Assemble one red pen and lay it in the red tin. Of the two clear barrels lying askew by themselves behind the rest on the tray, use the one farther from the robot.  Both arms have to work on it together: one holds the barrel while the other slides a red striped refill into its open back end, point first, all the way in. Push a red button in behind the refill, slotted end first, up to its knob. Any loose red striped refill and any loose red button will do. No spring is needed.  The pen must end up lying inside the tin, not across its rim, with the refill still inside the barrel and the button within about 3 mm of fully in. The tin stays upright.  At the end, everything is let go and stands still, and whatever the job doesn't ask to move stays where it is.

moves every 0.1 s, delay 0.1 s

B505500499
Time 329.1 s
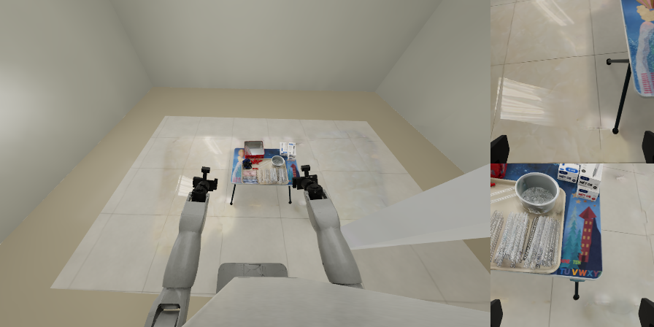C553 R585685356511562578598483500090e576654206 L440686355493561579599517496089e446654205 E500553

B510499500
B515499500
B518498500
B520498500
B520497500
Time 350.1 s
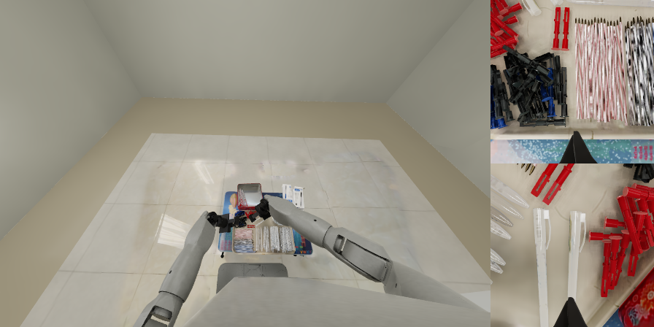C553 R525740321489599492447501585000e598640253 L481737303554584501502500400000e437650203 E500553

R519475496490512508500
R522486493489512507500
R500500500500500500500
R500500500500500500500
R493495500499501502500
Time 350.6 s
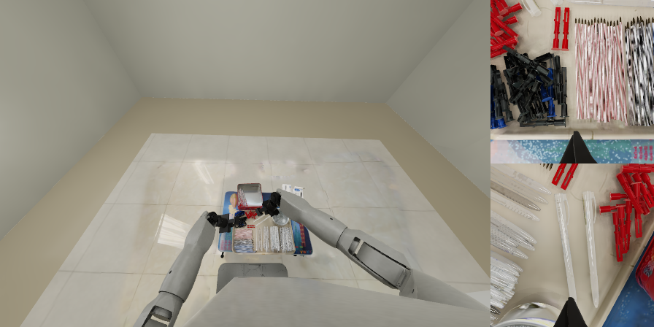C553 R532735320481597485456506590000e605638251 L481737303554584501502500400000e437650203 E500553

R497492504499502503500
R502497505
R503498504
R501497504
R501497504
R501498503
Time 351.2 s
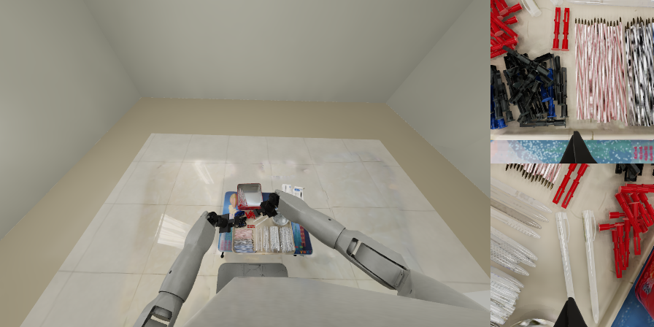C553 R529733320477596484458505590000e604639250 L481737303554584501502500400000e437650203 E500553

hold
hold
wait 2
R495514502504497496514
R491528505507494493512
R488529505507494493511
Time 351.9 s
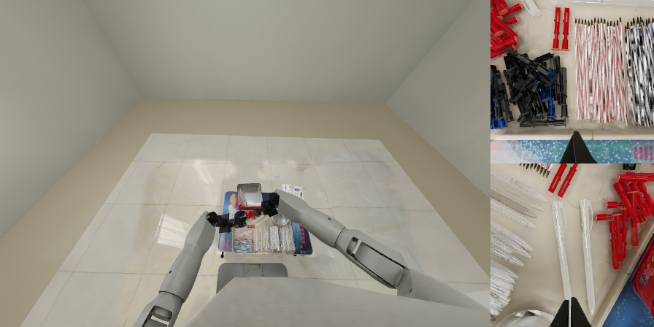C553 R532738322485598489455503589012e602639251 L481737303554584501502500400000e437650203 E500553

R481523503505495496507
R486520503504496497507
R492518505504497497500
R494514504503498498500
R496509503
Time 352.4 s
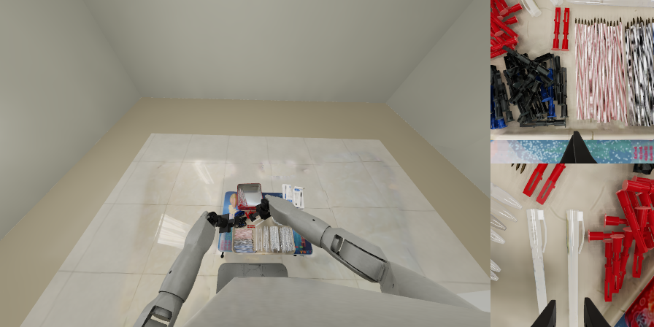C553 R525748322490599494449500586018e593641254 L481737303554584501502500400000e437650203 E500553

R498508502
R497508501
R499509500
R496508499
R494508500
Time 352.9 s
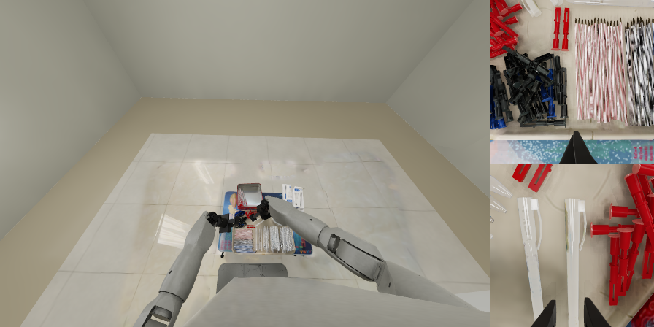C553 R527752323491599494449501586018e591641254 L481737303554584501502500400000e437650203 E500553

R496508500
R497505500
R498502500
R498501501
R497501501
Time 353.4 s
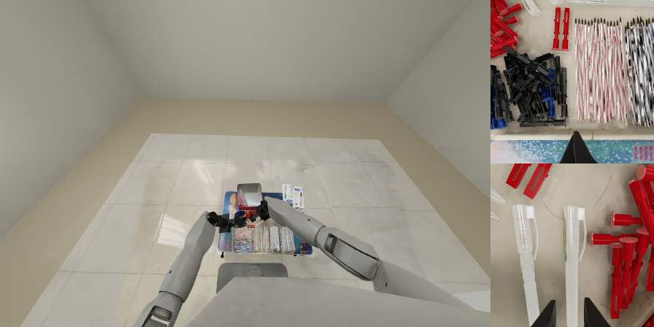C553 R526754323491599494449501586018e589642254 L481737303554584501502500400000e437650203 E500553

R498501501
R497500500
hold
hold
hold
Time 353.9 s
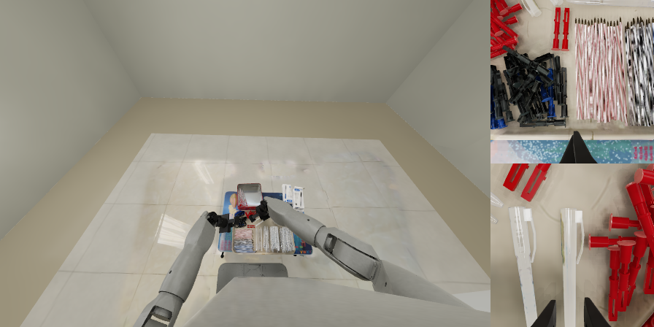C553 R526754323491599494449500586018e588642254 L481737303554584501502500400000e437650203 E500553

R499503499
R498506498
R497508497
R497507497500499500500
R498506497
R500506498
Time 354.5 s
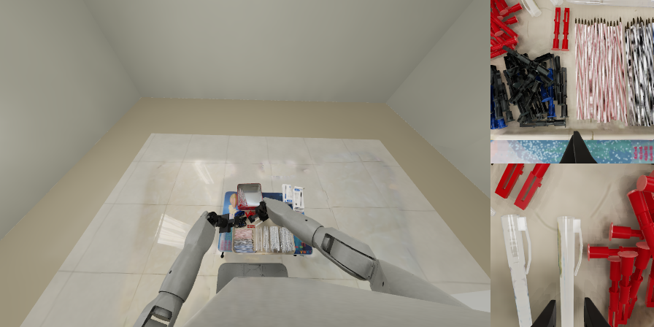C553 R525756323491599495448500585018e586642255 L481737303554584501502500400000e437650203 E500553

R502506499
R501506499
R500505499
R500504500
R501503501
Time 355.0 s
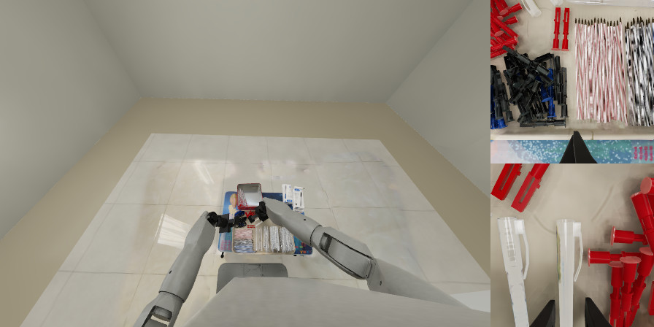C553 R525757323491599494448501585020e585642255 L481737303554584501502500400000e437650203 E500553

R501503501
R501503501
R501503501
R501503501
R501503501
R501503501
R501503501
R501503501
R501503501
R501503501
R501502501501500500481
R501502501501500500481
R499502503502501501492
R499502502502501501492
